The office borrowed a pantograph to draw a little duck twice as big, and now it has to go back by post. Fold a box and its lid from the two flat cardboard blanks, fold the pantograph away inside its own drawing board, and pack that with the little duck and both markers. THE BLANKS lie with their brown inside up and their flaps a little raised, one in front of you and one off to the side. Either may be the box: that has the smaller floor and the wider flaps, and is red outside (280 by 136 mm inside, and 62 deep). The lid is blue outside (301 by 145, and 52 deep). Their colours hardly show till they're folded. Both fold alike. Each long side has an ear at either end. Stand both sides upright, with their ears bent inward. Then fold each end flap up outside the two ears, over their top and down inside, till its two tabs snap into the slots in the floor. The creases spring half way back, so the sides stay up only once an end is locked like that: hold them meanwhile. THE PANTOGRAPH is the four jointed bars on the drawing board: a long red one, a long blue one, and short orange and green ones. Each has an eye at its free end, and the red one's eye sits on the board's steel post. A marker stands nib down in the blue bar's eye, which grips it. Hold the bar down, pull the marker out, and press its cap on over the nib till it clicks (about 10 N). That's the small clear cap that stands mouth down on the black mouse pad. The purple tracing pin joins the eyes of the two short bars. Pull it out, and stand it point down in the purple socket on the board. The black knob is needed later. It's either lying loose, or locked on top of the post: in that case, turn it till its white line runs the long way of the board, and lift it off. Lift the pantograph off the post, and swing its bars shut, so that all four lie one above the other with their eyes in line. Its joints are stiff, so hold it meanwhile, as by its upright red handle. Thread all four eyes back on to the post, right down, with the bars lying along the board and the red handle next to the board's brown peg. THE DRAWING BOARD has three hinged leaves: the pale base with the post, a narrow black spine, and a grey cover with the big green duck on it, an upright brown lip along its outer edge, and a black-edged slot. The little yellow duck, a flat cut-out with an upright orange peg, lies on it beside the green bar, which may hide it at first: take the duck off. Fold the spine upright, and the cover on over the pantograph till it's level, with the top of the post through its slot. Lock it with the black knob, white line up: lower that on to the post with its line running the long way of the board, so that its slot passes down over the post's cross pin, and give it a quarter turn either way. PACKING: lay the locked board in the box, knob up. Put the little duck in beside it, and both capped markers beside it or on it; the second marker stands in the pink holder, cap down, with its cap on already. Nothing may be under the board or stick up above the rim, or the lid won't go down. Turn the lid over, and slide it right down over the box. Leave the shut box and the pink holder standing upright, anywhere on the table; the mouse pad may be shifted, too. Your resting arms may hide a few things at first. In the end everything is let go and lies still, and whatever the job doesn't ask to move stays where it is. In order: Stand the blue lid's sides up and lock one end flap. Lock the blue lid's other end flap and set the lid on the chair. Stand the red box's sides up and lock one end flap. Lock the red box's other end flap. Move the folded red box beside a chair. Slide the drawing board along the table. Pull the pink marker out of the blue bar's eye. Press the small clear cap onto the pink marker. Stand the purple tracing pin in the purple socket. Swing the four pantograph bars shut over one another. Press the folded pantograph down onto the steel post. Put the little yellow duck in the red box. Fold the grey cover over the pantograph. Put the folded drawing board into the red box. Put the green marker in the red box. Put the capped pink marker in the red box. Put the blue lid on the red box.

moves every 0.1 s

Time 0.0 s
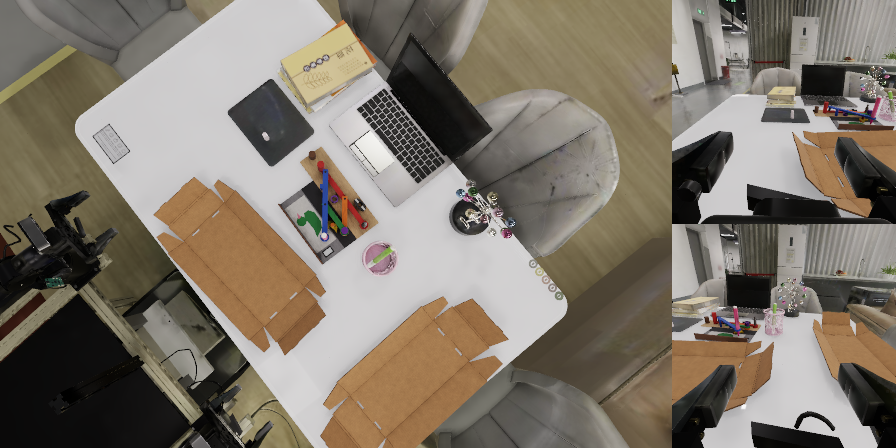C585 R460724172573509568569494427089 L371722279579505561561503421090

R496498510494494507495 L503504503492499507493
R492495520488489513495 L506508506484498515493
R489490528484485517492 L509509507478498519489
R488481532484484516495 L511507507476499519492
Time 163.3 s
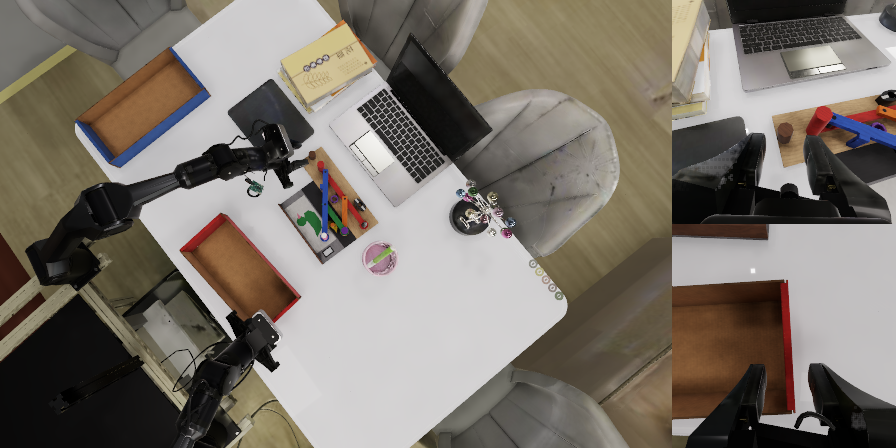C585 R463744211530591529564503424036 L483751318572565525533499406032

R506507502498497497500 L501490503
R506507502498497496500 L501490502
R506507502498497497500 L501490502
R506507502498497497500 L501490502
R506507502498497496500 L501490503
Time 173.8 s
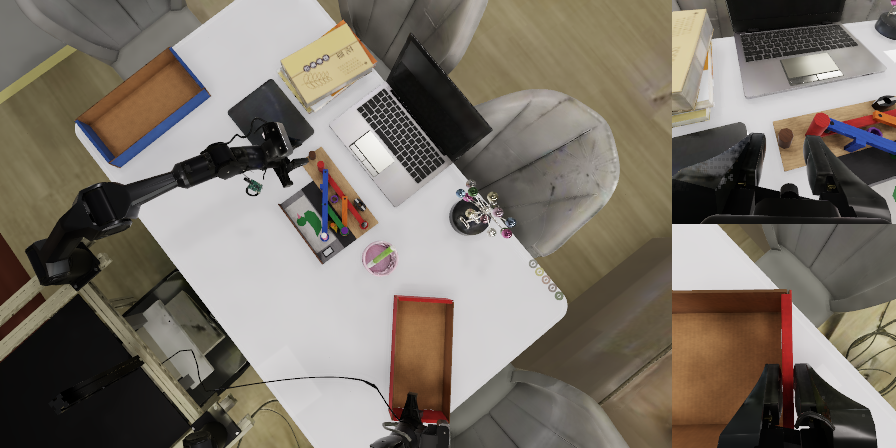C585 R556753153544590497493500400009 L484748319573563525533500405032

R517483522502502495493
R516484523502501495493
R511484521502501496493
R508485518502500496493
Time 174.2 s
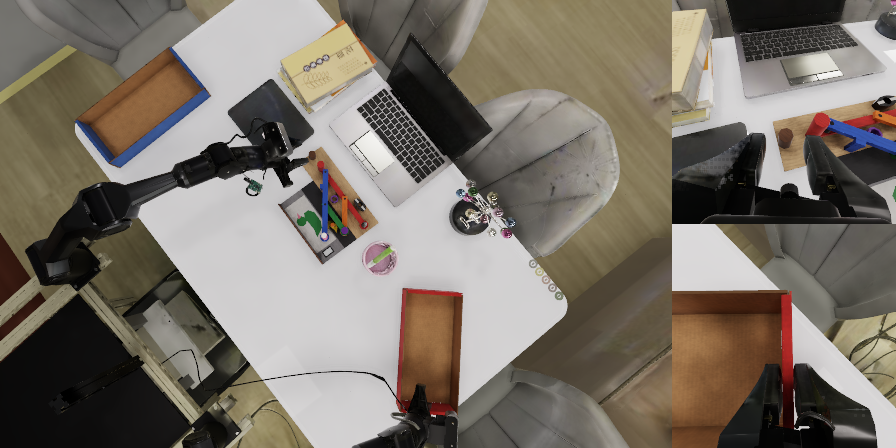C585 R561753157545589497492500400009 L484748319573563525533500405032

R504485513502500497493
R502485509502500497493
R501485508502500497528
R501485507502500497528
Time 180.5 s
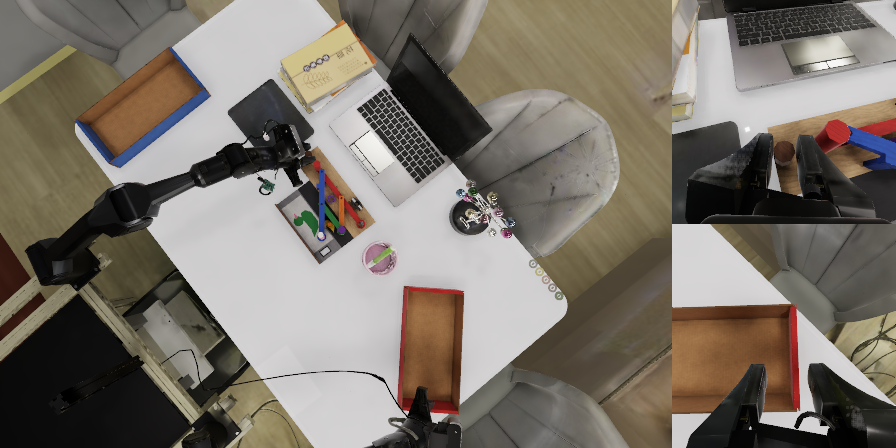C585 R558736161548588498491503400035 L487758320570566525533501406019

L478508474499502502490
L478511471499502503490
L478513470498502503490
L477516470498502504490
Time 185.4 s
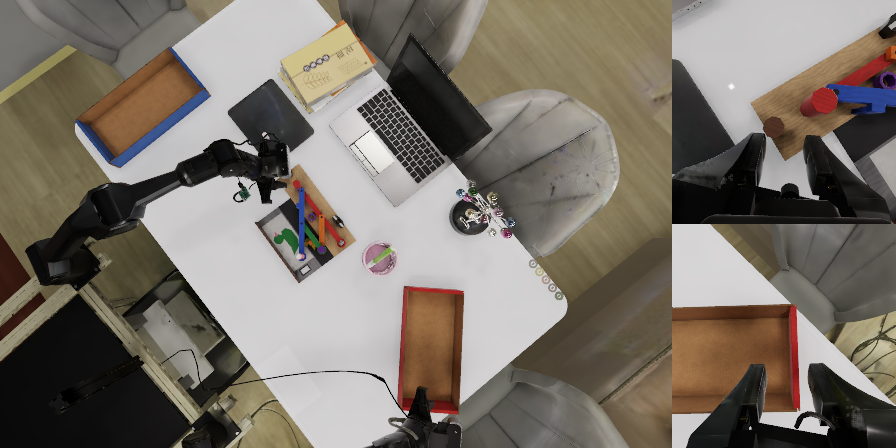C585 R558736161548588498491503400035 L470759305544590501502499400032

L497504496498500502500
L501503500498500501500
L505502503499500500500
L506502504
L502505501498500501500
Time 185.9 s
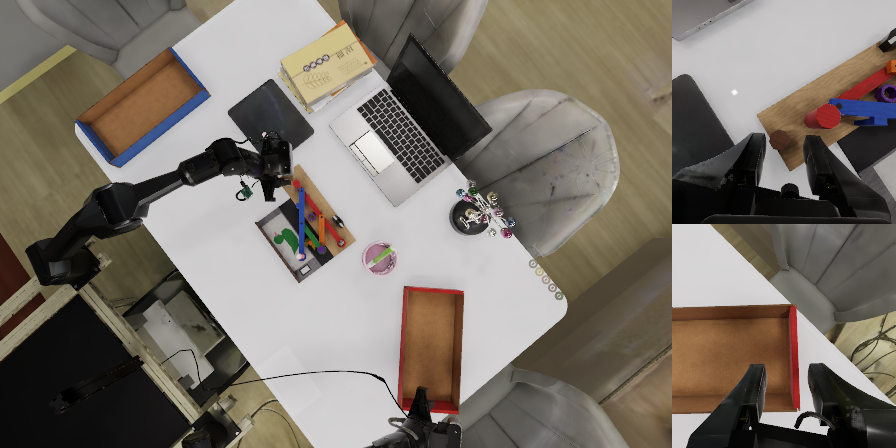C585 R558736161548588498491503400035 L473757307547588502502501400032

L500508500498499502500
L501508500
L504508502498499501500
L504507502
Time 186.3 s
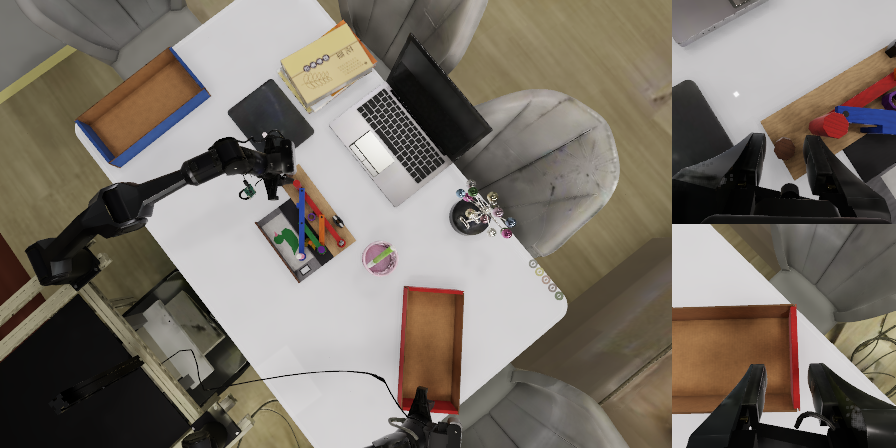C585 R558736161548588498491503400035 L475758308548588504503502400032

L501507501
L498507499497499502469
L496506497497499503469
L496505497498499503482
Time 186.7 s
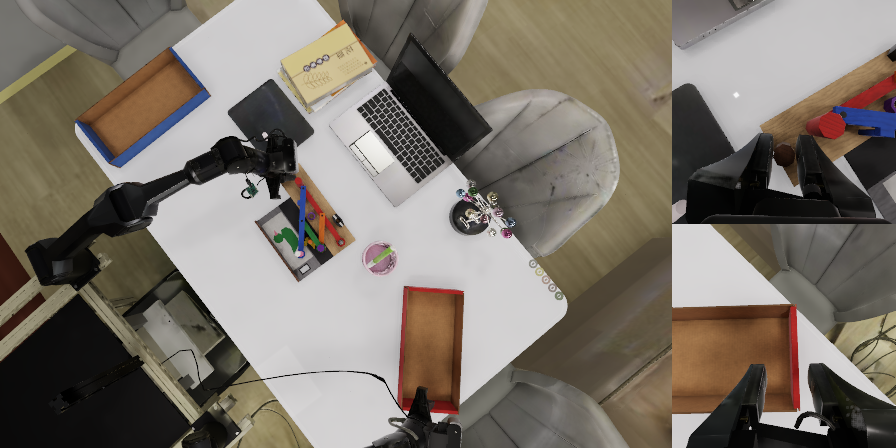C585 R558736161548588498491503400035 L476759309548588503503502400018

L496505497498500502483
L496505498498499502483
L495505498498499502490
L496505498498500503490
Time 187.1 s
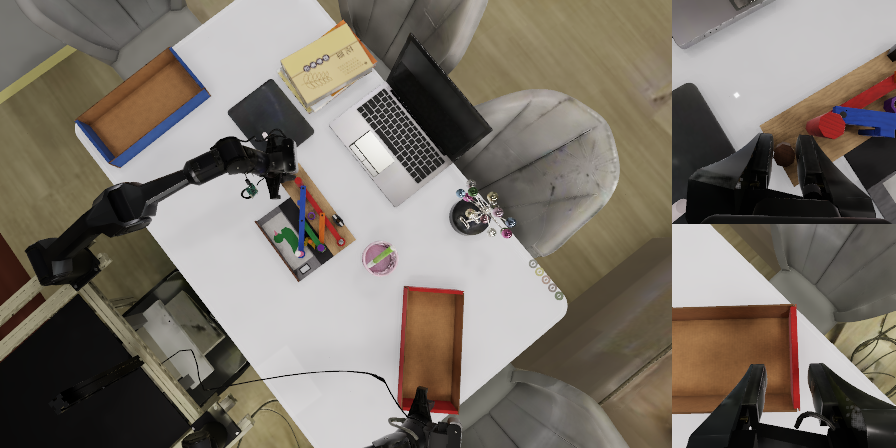C585 R558736161548588498491503400035 L476759309548587504503502400018

L496505498497500503490
L496505498497500503490
L495505498498500503490
L496505497498500502490
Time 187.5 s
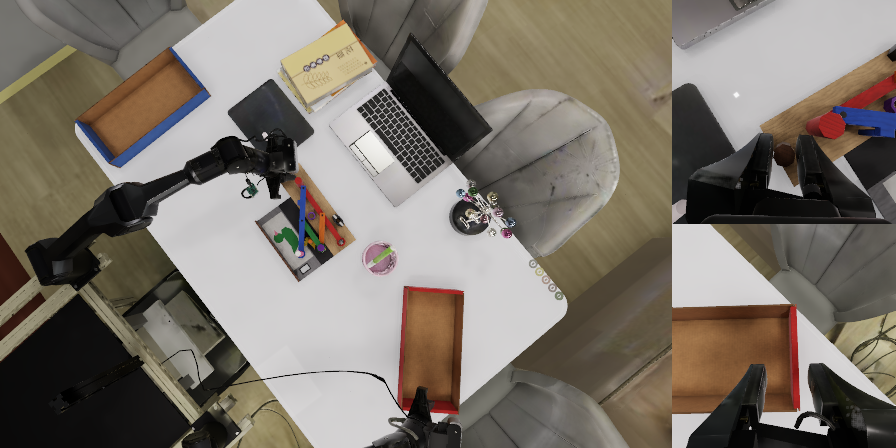C585 R558736161548588498491503400035 L476759309548588504503502400018

L496505497498500502490
L496505497498500502490
L496505497498500503490
L496505498498500503490
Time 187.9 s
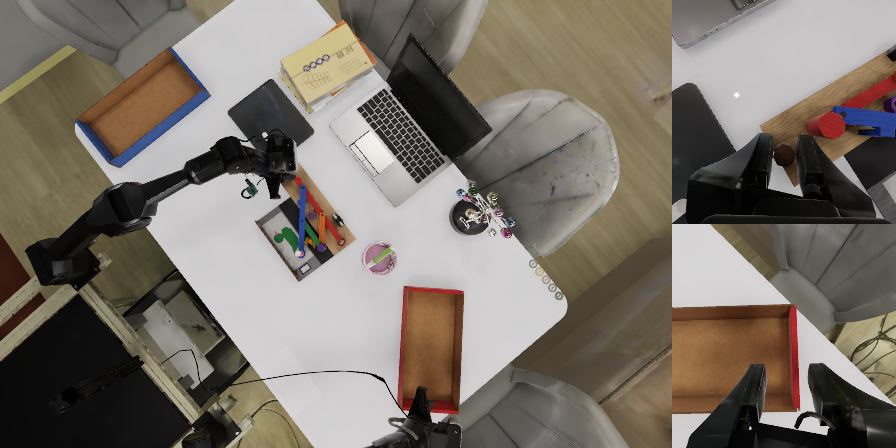C585 R558736161548588498491503400035 L476759309548587504503502400018

L496505498498500503490
L496505498498500503490
L496505498498500502490
L495505498498500502490
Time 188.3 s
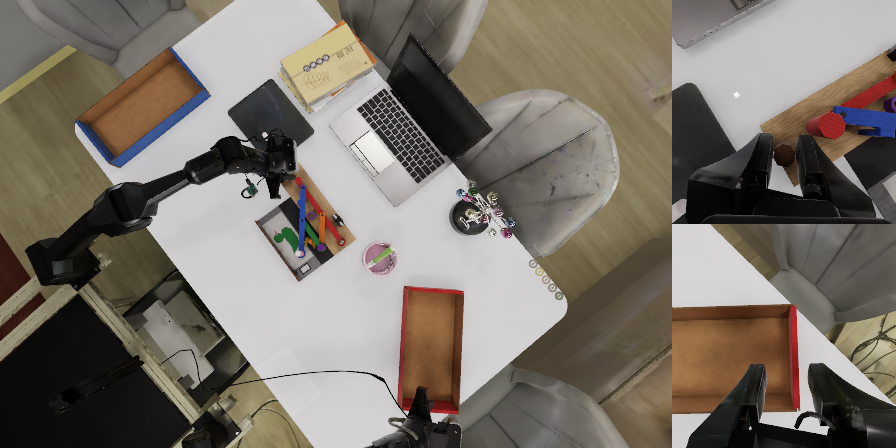C585 R558736161548588498491503400035 L476759309548588504504502400018

L493502493497500502490
L490500488497500502490
L479504477496500503490
L470508466496501504490
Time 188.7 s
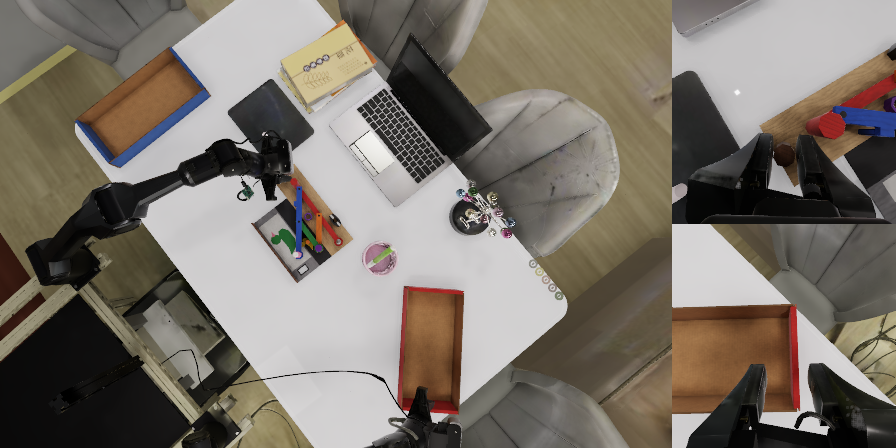C585 R558736161548588498491503400035 L471759307547588505506502400019

L464511459495502504490
L462514455495503504490
R495497501500496502500 L462516455495503505490
R489493502499493504500 L462518455494502505490
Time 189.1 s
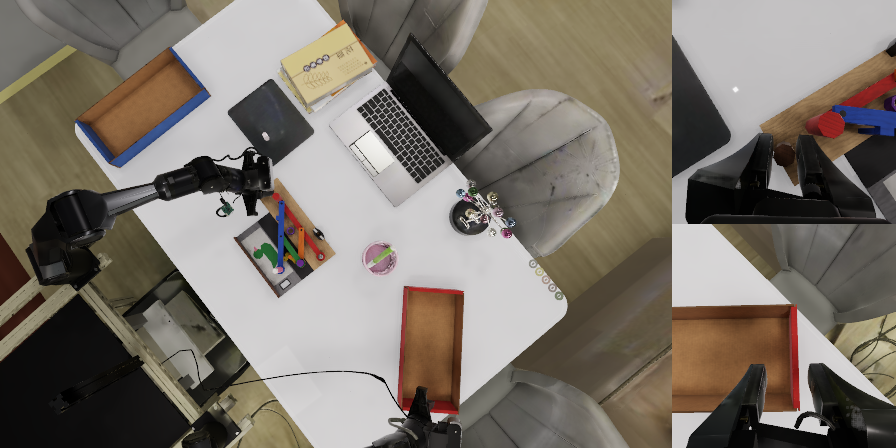C585 R557735162548588499493502400035 L460759297547588504505503400019

R479479506499485506500 L461519456494501506490
R471466509500478507500 L460521456494502507490
R458475518501473506500 L459523455494502507490
R448488525502471505500 L458524455494502508490
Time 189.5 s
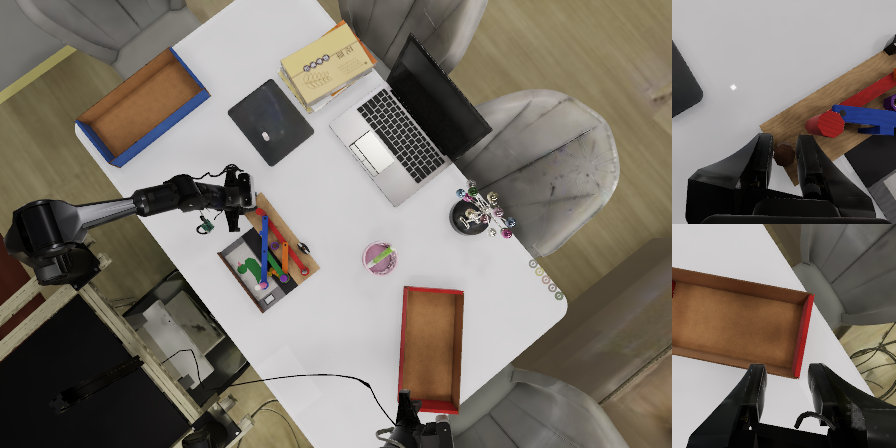C585 R548726165542590509517502401035 L449759287548588504504503400019

R440504530503471506500 L457525455494502509490
R438512534503471506500 L455527455494502509490
R438512536504472505500 L462527461494502509490
R438511537504472504500 L468527468494502510490
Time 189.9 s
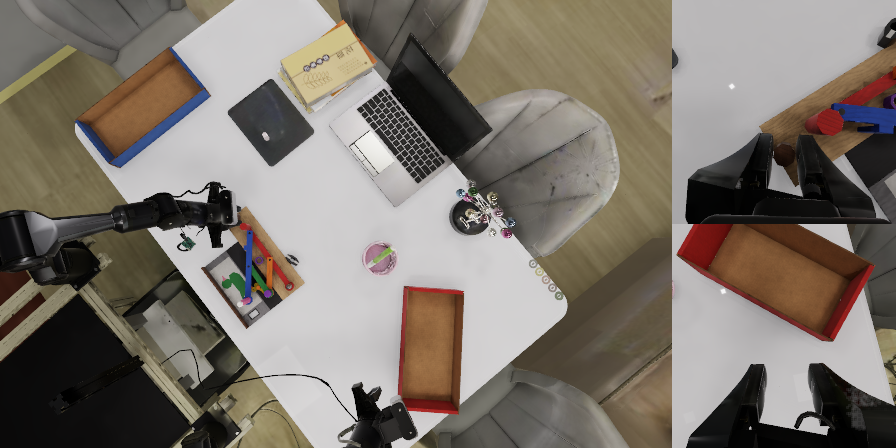C585 R527727174533592522547504412035 L439759278549587504504503400019

R437511536505472504500 L477526476494501510490
R436511536505473504500 L482526481494501510490
R436512535505473505500 L485526484494501510515
R435512535505473505500 L485526485494501510515
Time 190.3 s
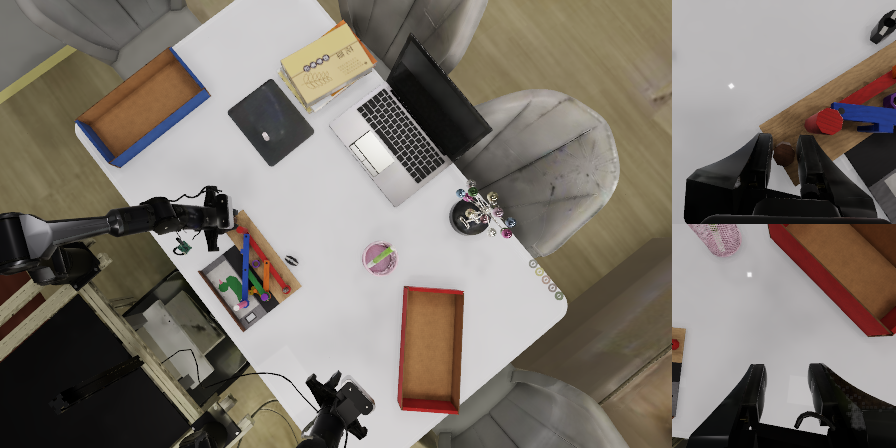C585 R507727183525591533572506430035 L437759276548588504503503400025

R435512536505473505500 L483518485494502511512
R434512536505473506500 L485506488494502510500
R433511536505474506500 L485484490495502509500
R432511535504474506500 L486466492495503507500
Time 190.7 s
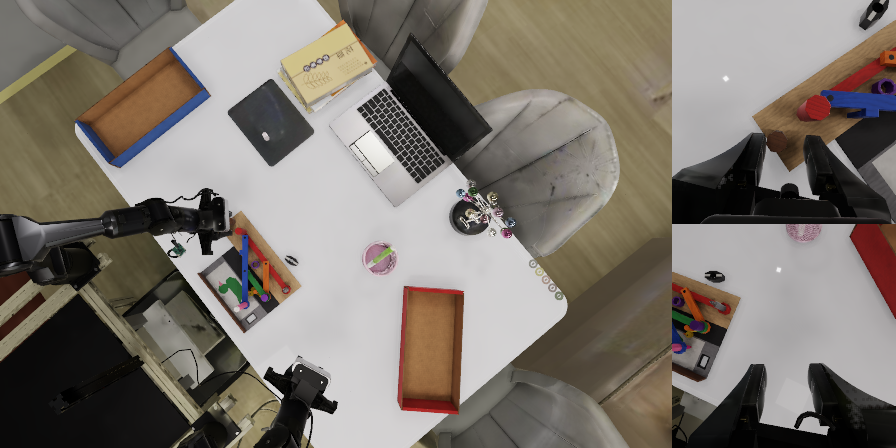C585 R486727193515589542590506456035 L434755274544590501501500400032

R432511534504474506500 L491466483495509506496
R432512534504475506500 L495477473494516507500
R453512524503484507500 L496496476494513507500
R473511515501492508500 L496507482495509507500
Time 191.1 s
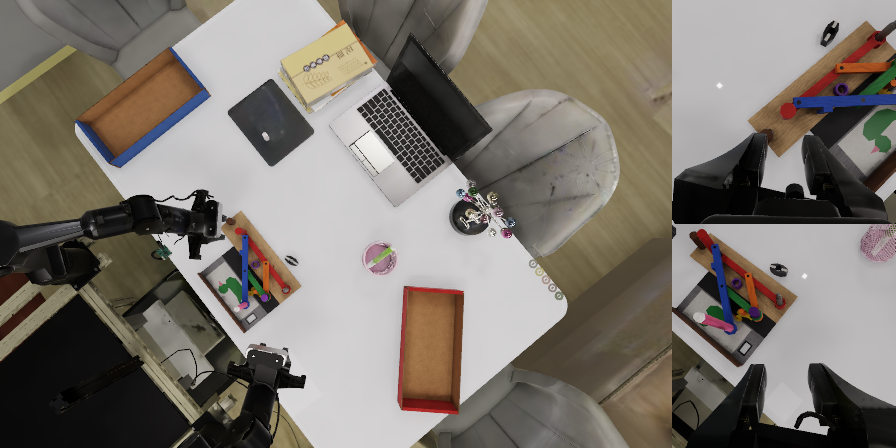C585 R469727201505588548598505480035 L434744270544590495490499401029

R489511508500498509500 L496512488495504507500
R493511507500500509500 L497512490495502506500
R493511507500500509500 L497512491495502506500
R493511507500500509500 L497513491496502506500
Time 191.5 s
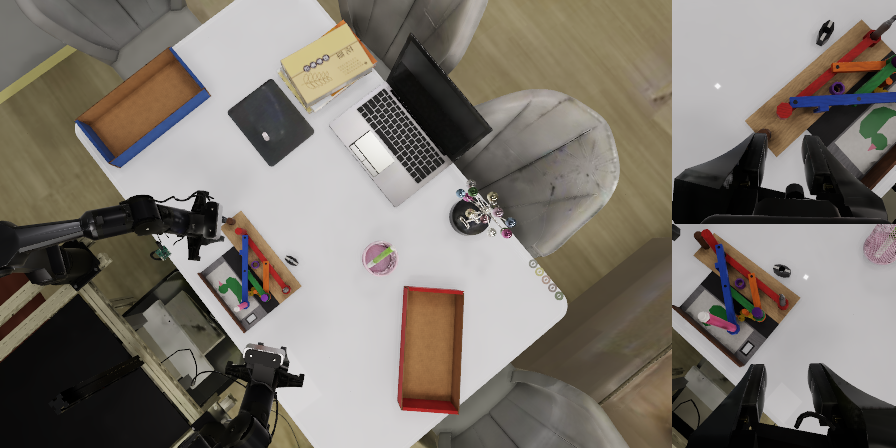C585 R468727202505588548598505481035 L434744269543590494489499401029

R493511506499500509500 L497513491496501506500
R493511506499500509500 L497513491496501506500
R493511506499500509500 L496513492496501506500
R494511506499500509500 L496513493496501506500
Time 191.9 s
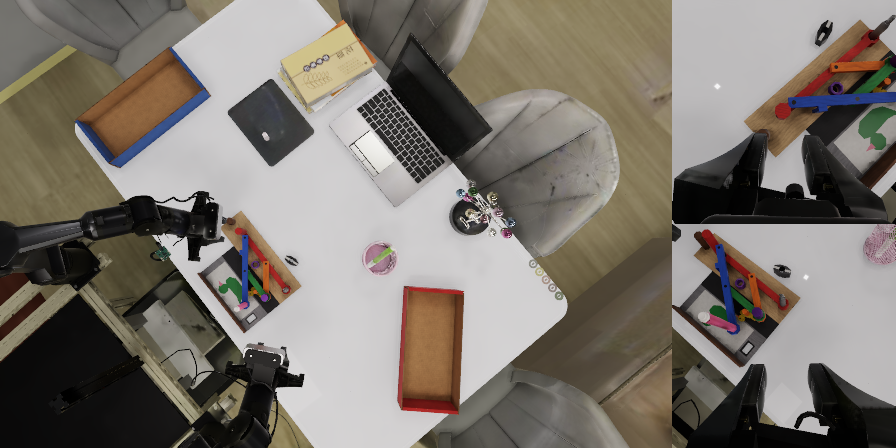C585 R468727202505588548598505481035 L434744269543590494488499401029

R494511506499500509500 L496513493496501506500
R494510505499500508500 L496513493496501506500
R494510505499500507500 L496513493496501506500
R495510505499500507500 L496513493496501506500
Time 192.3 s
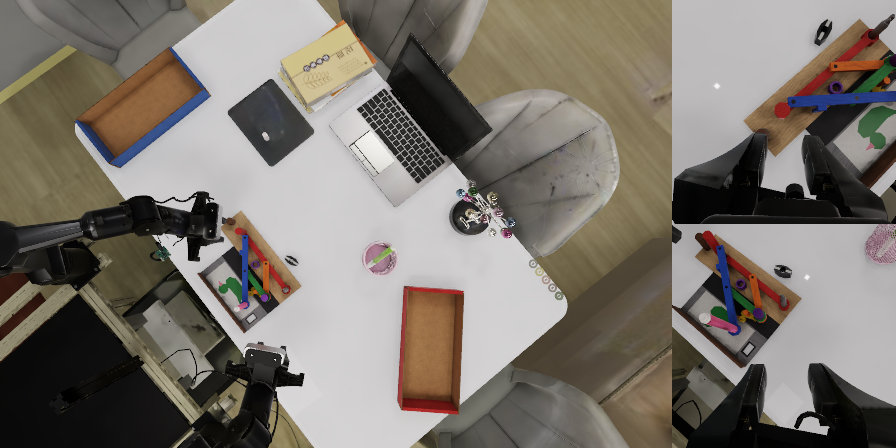C585 R468727202504587548598506481035 L433744269543590493488498401029

R495510504499500508500 L497512493496501506500
R495510504499500507500 L498511495497501505500
R495510504499500507500 L499508496498501503500
R495510504499500507500 L500505497
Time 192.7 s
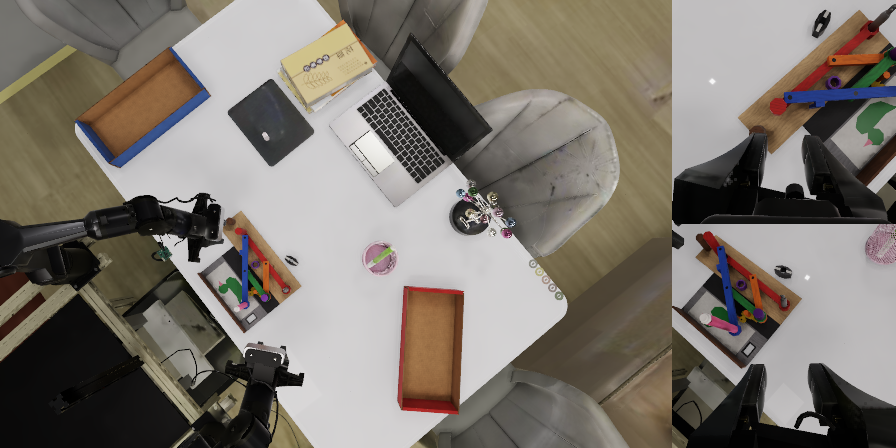C585 R468727202504587549598506481035 L433746268540591491488496401029

R495510504499500507500 L500505498
R495510504499500507500 L499505498
R495510504499500507500 L499505498
R495510504499500507500 L499505498
R495509503499500506500 L499505498
R496506502499499504500 L499505498
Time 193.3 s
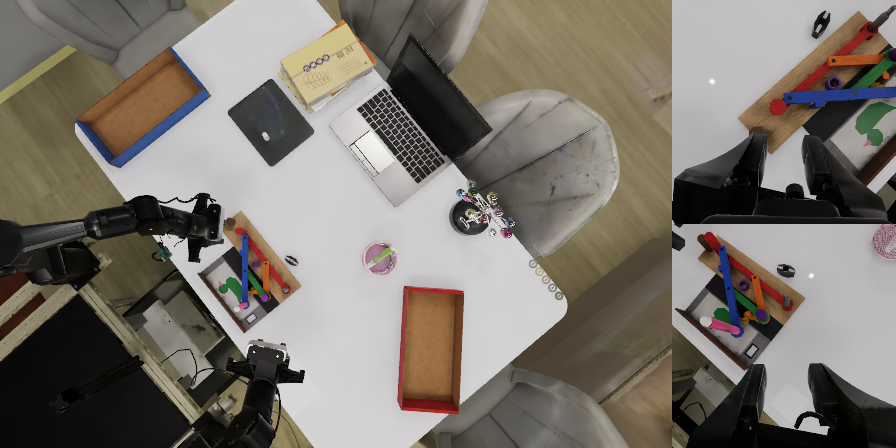C585 R467729203501587549597510480035 L433746268540591491488496401029

R496503500499499503500 L499505498
R497502500 L499505498
R497502500 L500503499
R497502500
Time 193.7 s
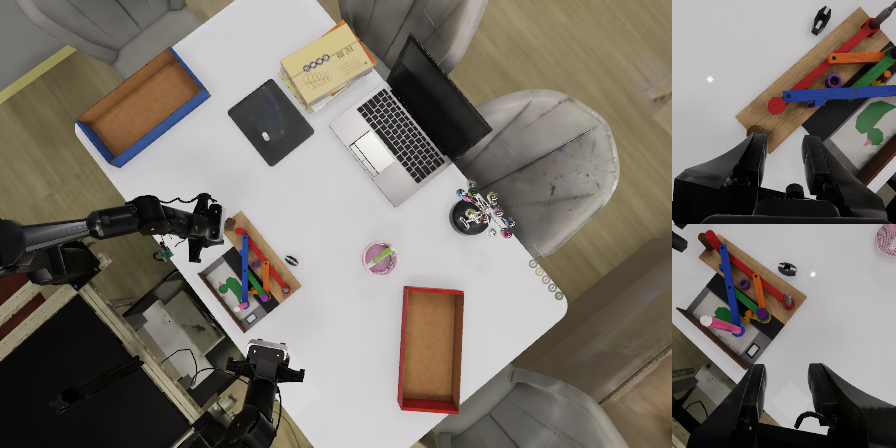C585 R467729203500588548597511480035 L433747267539592490488495401029

R498501500
R498501500
R498501500
R498501500
R498501500
R498500500
hold
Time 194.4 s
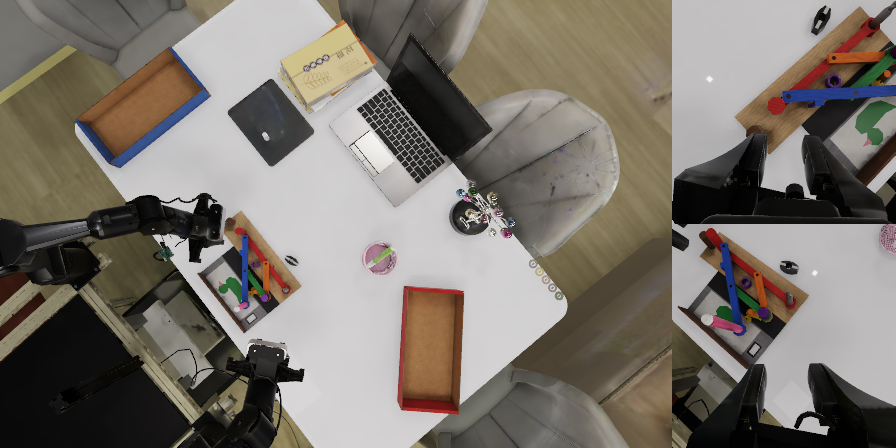C585 R467730203498588548597512481035 L433747267539592490488495401029

hold
hold
R481495509503492497500 L505493487499507498492
R461491518506484494500 L511486474499513495492
R447494523508478492500 L514483463499519493488
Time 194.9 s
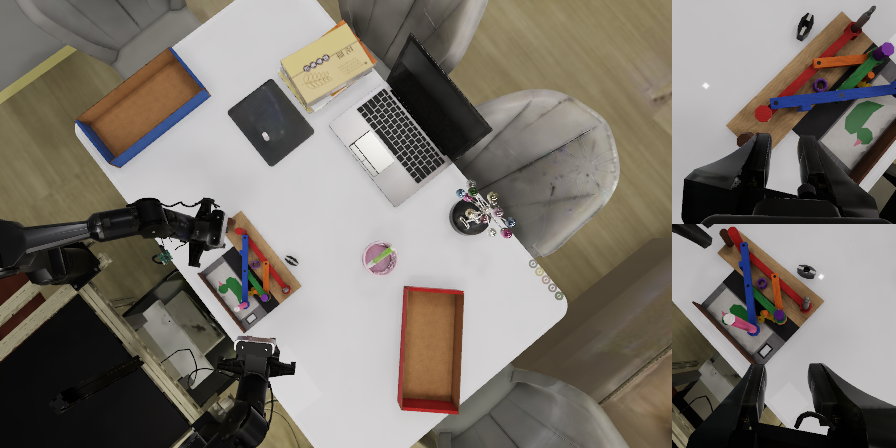C585 R459729207495587549599510492035 L435745263540591486479494402020

R443499523508476491500 L514483460499520493492
R458503516507482491500 L513483460499521492490
R472504510505487492500 L513483460499521492494
R489501505504494494500 L511488460498521492490
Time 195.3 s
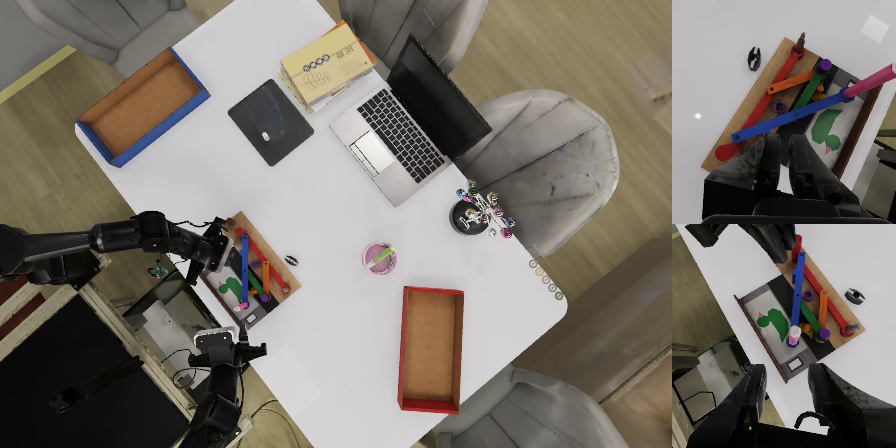C585 R444730212489585552599504515035 L439740250543587475456496410003

R497499503503498496500 L510492458497521493494
R502498502502500497500 L508499459496520494500
R503498501502501497500 L507502460495520494500
R504498501502501497500 L506508463495520494500
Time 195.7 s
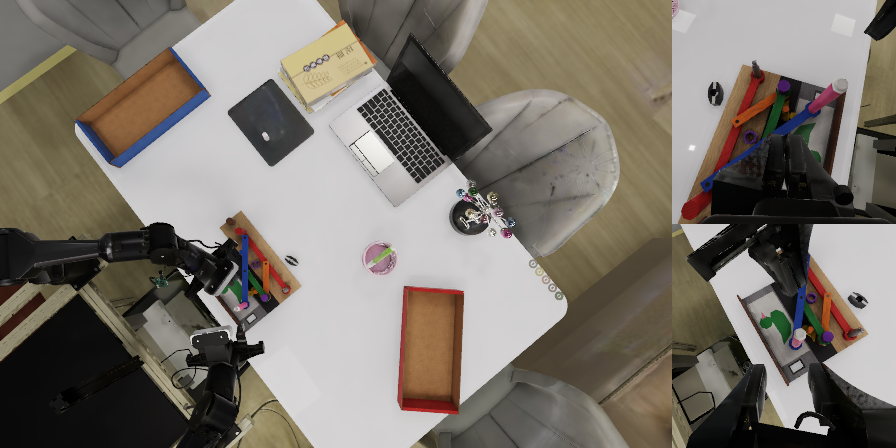C585 R443730212489584552599503516035 L442740237541583462436497423000

R504498501502501498500 L506513466495520493500
R504498500502501498500 L504512473495516494500
R504498501502501498500 L502509480496512495500
R503498501502501498500 L500503488497506497500
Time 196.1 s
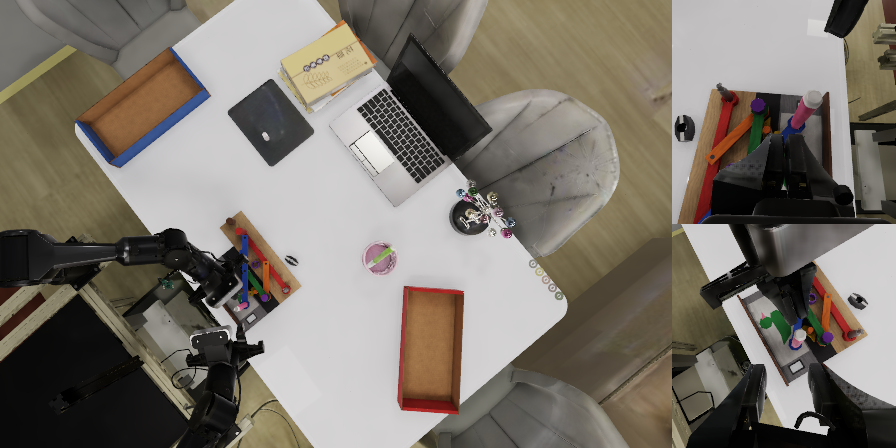C585 R443730212489584552599502517035 L444745230539579452423500437000

R503499501502501498500 L499500493497502499500
R503499501502502498500 L498498495
R503498501502502498500 L497498496
R503498501502502498500 L497498496
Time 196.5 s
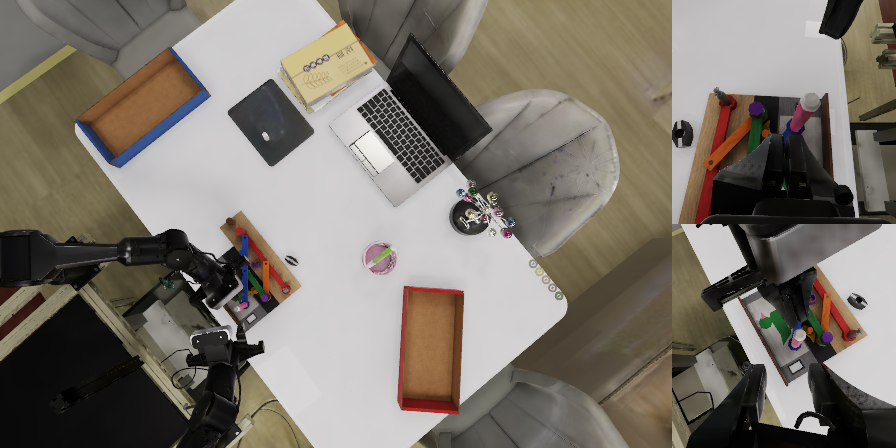C585 R443730212489584553599502517035 L444745229539579452422500438000

R503498500502502498500 L497498496
R504498500502502498500 L497498496
R504498500 L497498497
R504498501 L497498497
R503498501 L498498498
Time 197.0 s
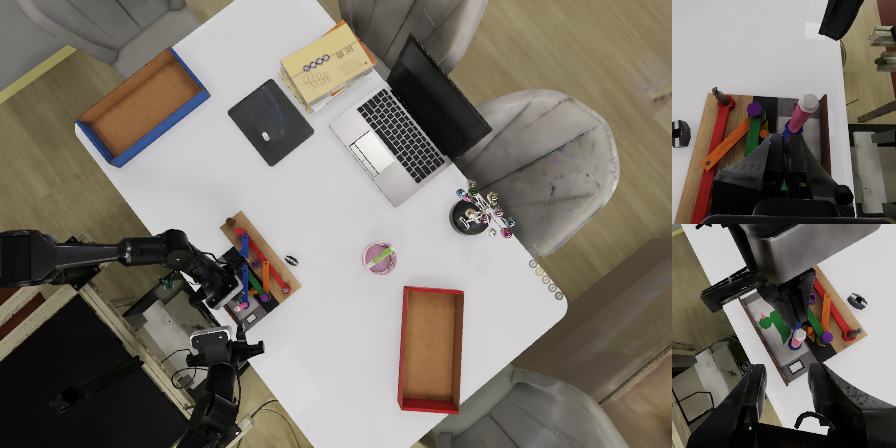C585 R443730212489584553599502517035 L444745228539578451422499437000

R503498501 L498498498
R503498501 L498498499
R504498501 L498498499
R504498501 L498498499
R504498500 L498498499
R504498500 L498498499
R504498501 L499498499
R503498501 L500498500
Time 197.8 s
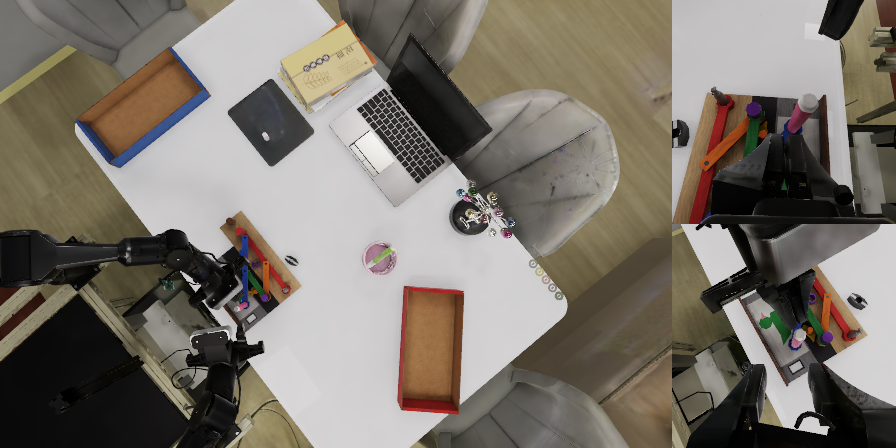C585 R443730212489584553599502517035 L444745228539578451422499437000

R503498501 L500498500
R504498501
R507503512502500498500 L502504505500499499500
R510508523503497497500 L504510509500497498500
R511512530504496497500 L505514512500497498500
R510513532504497496500 L505517514500496498500
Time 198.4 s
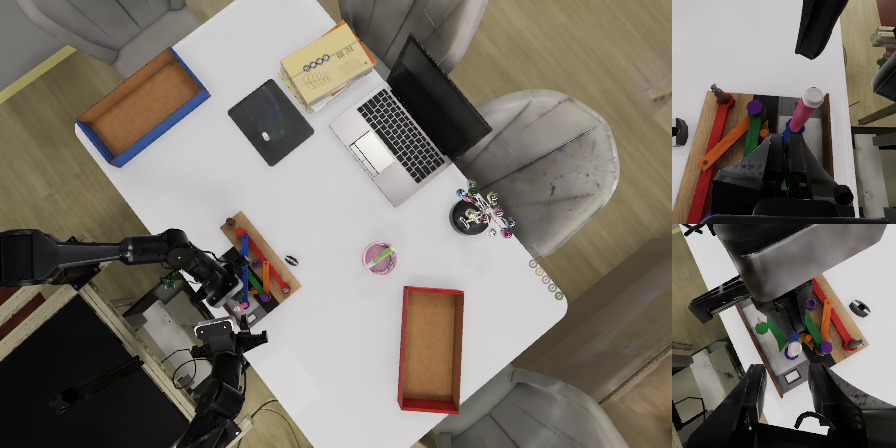C585 R445734217488584553598501521035 L444748229540577451423499436000

R507515527504499496500 L504517513500497498500
R505516522504500496500 L504517512500497498500
R504509514504501497500 L503516510499498499500
R504503507503501498500 L502515508498498499500
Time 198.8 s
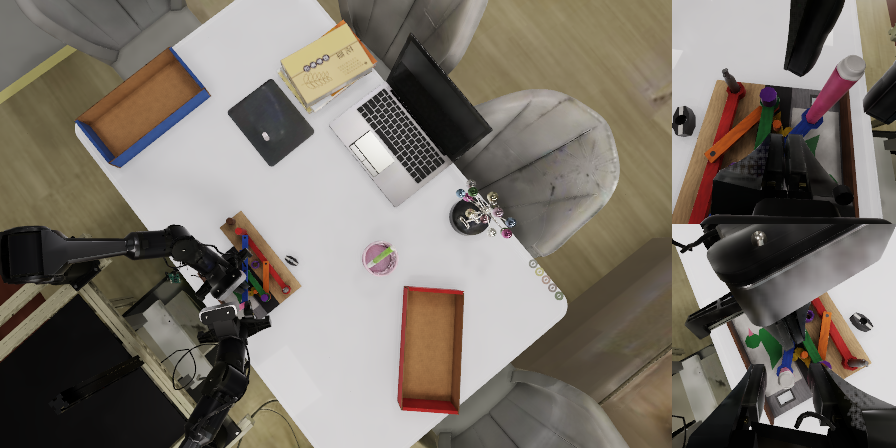C585 R445739224488583555598499522035 L445753233544576452426501433000

R503500502502501498465 L501510506
R503500501501501498465 L500506504
R503500501501501498480 L500504503
R503499500501501498489 L499504502
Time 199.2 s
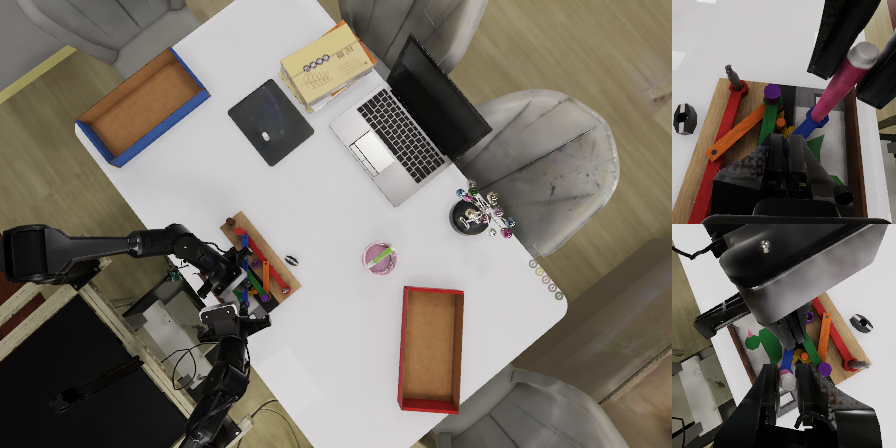C585 R445739224488583555598499522013 L446754233546575452426502432000

R503499500501501498489 L498504502
R503500500501501498489 L498504502
R503493500 L498504502
R502486499 L498504502
R502481499 L498504502
R502477500 L498504502
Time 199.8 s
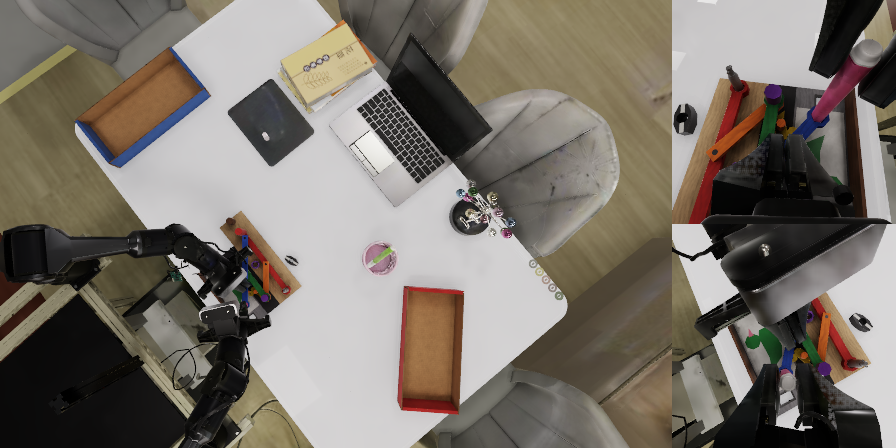C585 R445738224488584554598500522013 L446753233546574452427501432000

R502471500503500498490 L498504502
R502467500503500497490 L498504501
R502465500503501497490
R503465500503501497490
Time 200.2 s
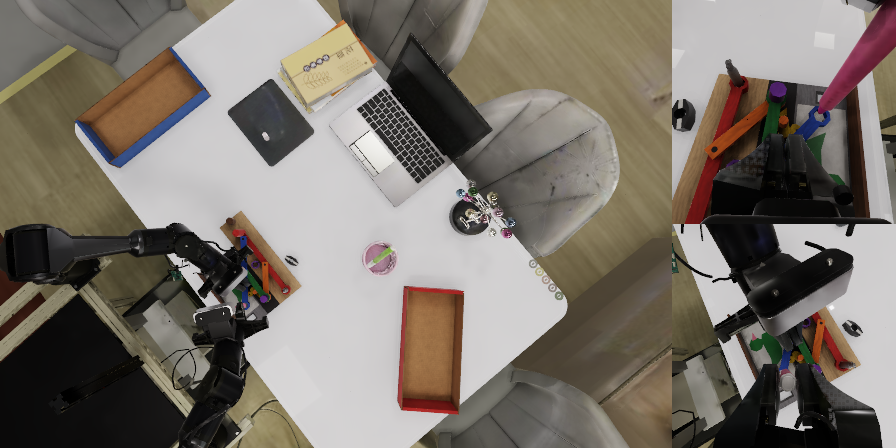C585 R445730224488583554597499522013 L446755234545575452427500432000

R503466499503502498490 L499487499
R502466499503501498490 L500474499500502499500
R503475499502501498490 L500472499
R503483499502501498490 L501472498
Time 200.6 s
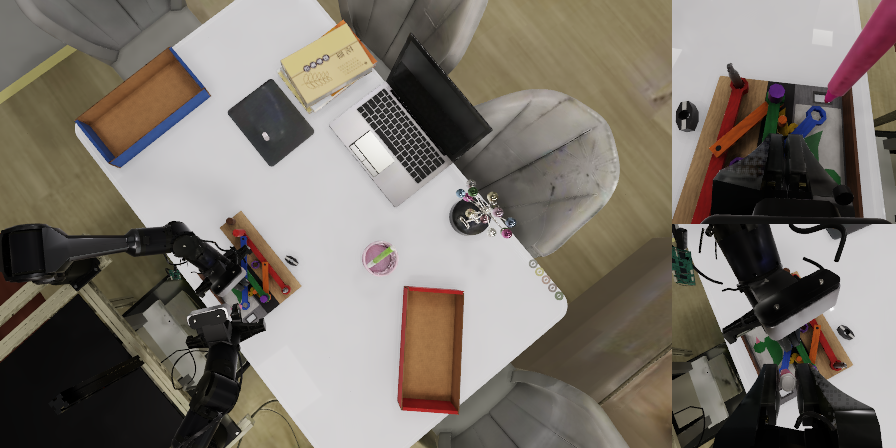C585 R445723224488583554597499523013 L445752234544576452426500433000

R503489500502502498490 L502476499
R503491500503502497490 L503478499
R504490501503502497490 L503478499499499497500
R504490501503501497490 L503478499499499497500
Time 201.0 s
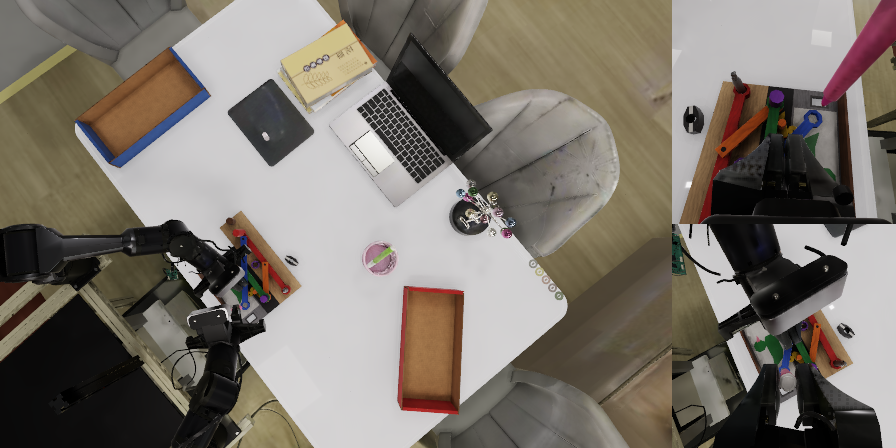C585 R445723224488583554598500522013 L445748234544576451426500433000

R504491501503501497490 L503481499500499497500
R504491501503501498490 L503484499
R504491501503501498490 L503486499
R503491501503501497490 L504487498
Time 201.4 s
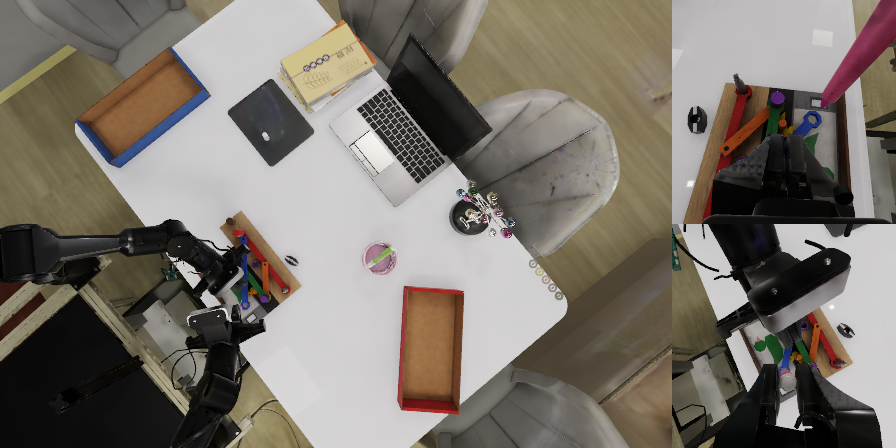C585 R445723224488584554598500522013 L445747235544576452426500433000

R503491501503501497490 L504487498
R503491501504501497490 L504487498
R504491501504502497490 L503487498
R504491501503501497490 L503487498
R504491502503501498490 L503489498
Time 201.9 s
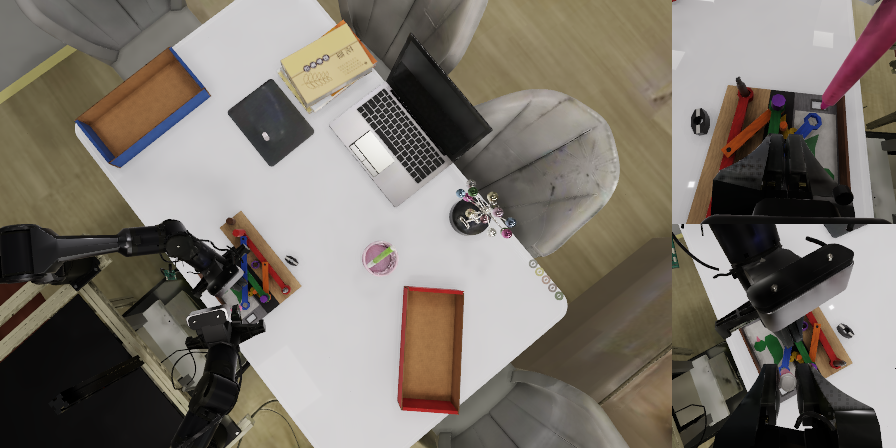C585 R445722224488583554597500522013 L445746235545575452426501433000

R504491502503502498490 L502491498
R504491501503501497490 L502492498
R503492501503501498490 L502492498
R503492501503501498490 L502492498
R503492501503501497490 L502492498
R503492501503501497490 L502492498
R503492502503501498490 L502492498
R504492501503502498490 L502494498
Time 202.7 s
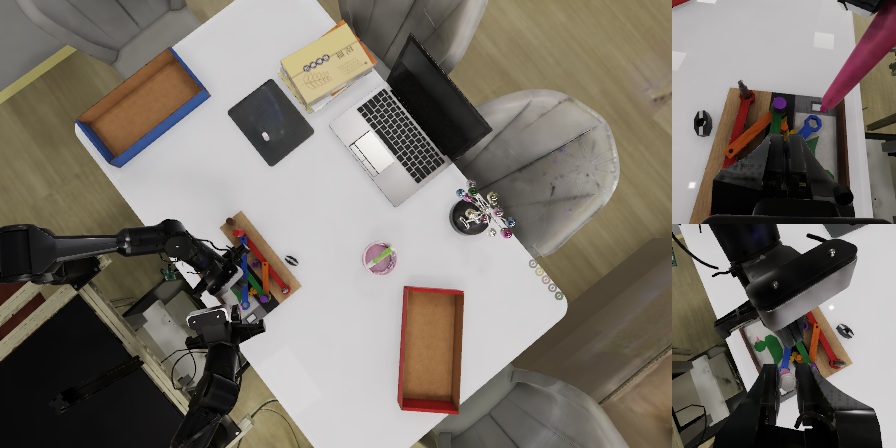C585 R445722224488583554597499522013 L446745235546575452426502433000

R504492501503501498490 L501496498
R503492501503501498490 L500498498
R503492501503501497490 L500499498
R503492501503501498490
R503492501503501498490
R503492501503501498490
R503492502503501498490 L496494502
R503492501503501498490 L491489506499500501500
